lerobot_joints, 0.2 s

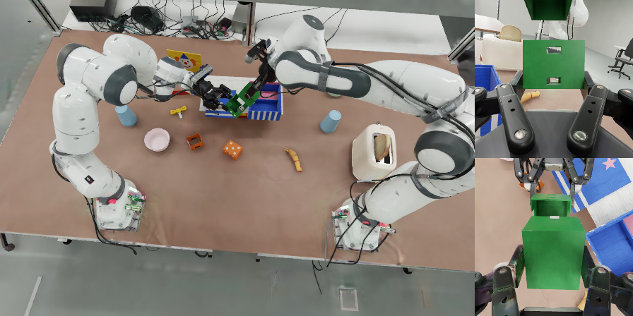R joints 43 -5 6 -119 24 132 -23, 350 -21 361, -3 43 -90, 87 -43 -23, 54. L joints -41 27 17 -120 -92 81 134, 358 60 258, -47 -88 2, -86 46 23, 60. Camera -292 -4 1190, 40 2 -92, 8 -100 2
{"right_j1.pos": 43.2, "right_j2.pos": -5.0, "right_j3.pos": 5.7, "right_j4.pos": -119.1, "right_j5.pos": 24.1, "right_j6.pos": 131.7, "right_j7.pos": -23.4, "right_grip.pos": 64, "left_j1.pos": -41.2, "left_j2.pos": 27.0, "left_j3.pos": 17.0, "left_j4.pos": -120.3, "left_j5.pos": -92.2, "left_j6.pos": 81.3, "left_j7.pos": 134.4, "left_grip.pos": 71}

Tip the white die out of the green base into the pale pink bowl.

{"right_j1.pos": 43.2, "right_j2.pos": -5.0, "right_j3.pos": 5.8, "right_j4.pos": -119.1, "right_j5.pos": 24.0, "right_j6.pos": 132.1, "right_j7.pos": -23.0, "right_grip.pos": 16, "left_j1.pos": -40.1, "left_j2.pos": 25.0, "left_j3.pos": 19.4, "left_j4.pos": -122.5, "left_j5.pos": -86.2, "left_j6.pos": 81.9, "left_j7.pos": 134.7, "left_grip.pos": 24}
